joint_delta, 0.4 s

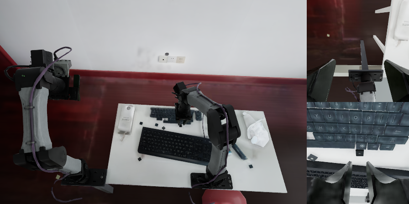R joints 22 112 78 -54 0 21, 298 -174 40, 2 1 -100, 3 -100 -1, 25. L joints 10 86 109 -88 5 9, 272 350 312, 45 -1 -89, -1 -100 1, 87. Camera -135 -7 988, 51 -1 -86, 3 -100 2

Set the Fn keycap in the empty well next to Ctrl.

R499532502521500494499
